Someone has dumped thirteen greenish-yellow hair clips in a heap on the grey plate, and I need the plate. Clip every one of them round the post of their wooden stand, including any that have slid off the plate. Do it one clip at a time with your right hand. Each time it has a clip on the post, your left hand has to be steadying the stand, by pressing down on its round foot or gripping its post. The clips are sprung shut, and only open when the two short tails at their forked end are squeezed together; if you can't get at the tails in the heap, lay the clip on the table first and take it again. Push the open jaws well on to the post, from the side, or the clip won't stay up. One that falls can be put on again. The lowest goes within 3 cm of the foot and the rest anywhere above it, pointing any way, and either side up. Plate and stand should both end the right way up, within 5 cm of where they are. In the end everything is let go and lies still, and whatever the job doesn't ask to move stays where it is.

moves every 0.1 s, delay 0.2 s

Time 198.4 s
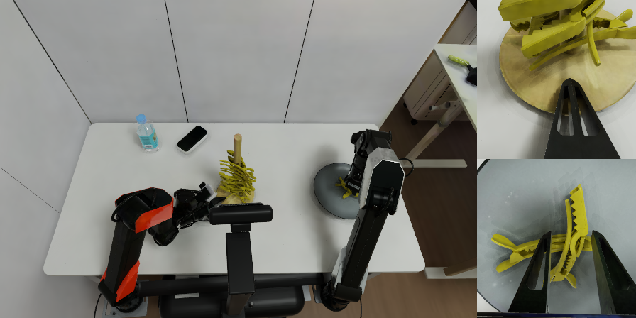C559 R610737355516597484435498424029 L495742351576537554558502418000

R499502499499500500470 L494520494494500506500
R499502500500500500470 L494520494494500506500
R499502499500500500483 L494520494494500505500
R500502499499500500486 L493520495494500505500
R500501499499500500486 L493520494494500506500
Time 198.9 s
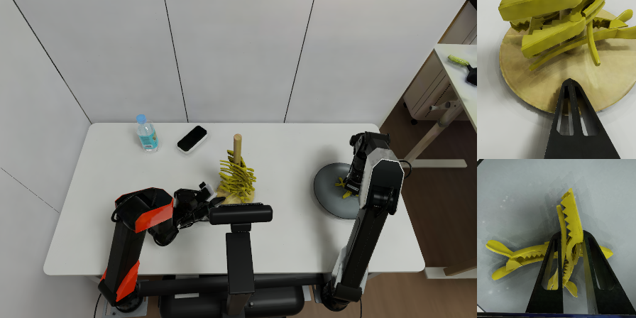C559 R610739354516597484435498424014 L495742351576537554558502418000

R500501500499500500486 L494520494494500506500
L494520494494500505500
L494520494494500505500
L494520494494500505500
L494520494494500506500
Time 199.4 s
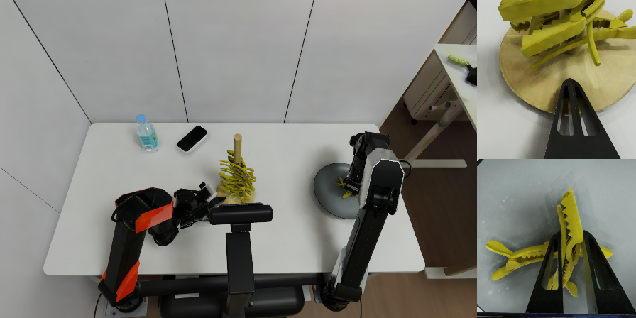C559 R610739354515597484435498424014 L495742351576537554558502418000

L494521494494500506500
L494521494494500506500
L494521494494500506500
L493521495493500505500
R499486500 L493521495493500506500
R498471499500499500490 L494521494494500506500
R484471498502482501490 L494521494494499506500
R469477497502465503490 L494521494494500505500
R458488493501457504490 L493521495494500506500
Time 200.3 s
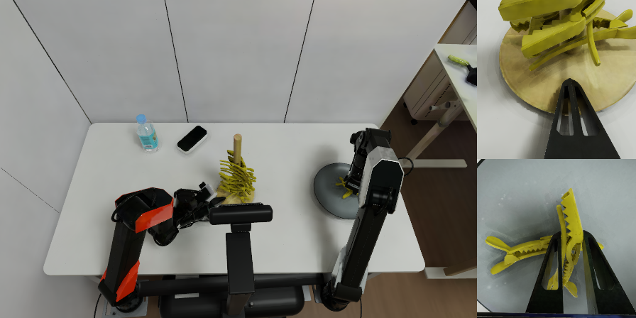C559 R608733353515597482441495419014 L495742351576537554557502418000

R456495492501455504490 L493521495494500506500
R456499490501454505490 L494521494493500506500
R456499490501455505490 L494521494493500506500
R456499490500455505490 L494520494494500506500
R455498490500455505490 L494520494494500505500
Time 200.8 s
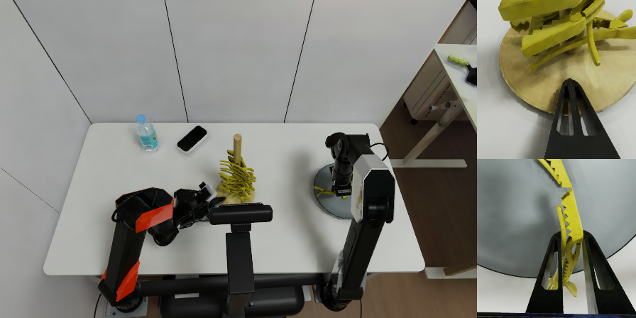C559 R588732350517598494516492402014 L495742351576537554557502418000

R455499490501455505490 L494520494494500505500
R455499491501454505490 L494520494494500506500
R456499490500454505490 L494520494494500506500
R455499491500455506490 L494520494494500506500
R457499491501457506490 L493520494494500505500
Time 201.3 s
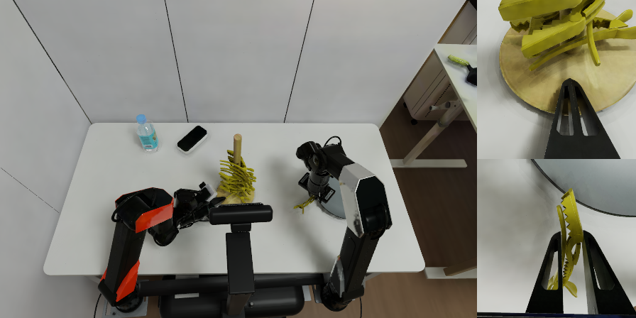C559 R566733345510600502583493444014 L495742351576537554557502418000

R459500492501459505490 L493520494494500505500
R470511493500470504490 L494520494494500506500
R480522496500481503490 L494520494494500506500
R493525497500492501490 L494520494493500506500
R498521498 L494520495494500506500
